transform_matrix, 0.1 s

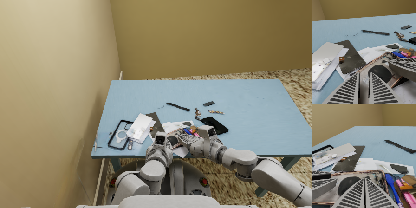R 491 -95 22, 68 54 -49, 54 -83 -15, 0. L 460 -16 30, 80 -14 -59, -19 -98 -2, 20. Camera -58 16 795, 70 0 -71, 0 -100 0
right matrix: 0.488 0.545 0.682 0.491 0.167 -0.825 0.539 -0.095 0.857 -0.149 -0.494 0.022; gripper: 0.000
left matrix: 0.572 -0.186 0.798 0.460 -0.123 -0.982 -0.141 -0.016 0.811 -0.017 -0.585 0.030; gripper: 0.020

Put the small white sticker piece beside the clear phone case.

right matrix: 0.493 0.544 0.679 0.491 0.169 -0.826 0.538 -0.095 0.853 -0.151 -0.499 0.020
left matrix: 0.572 -0.186 0.799 0.460 -0.121 -0.982 -0.142 -0.016 0.811 -0.015 -0.584 0.030
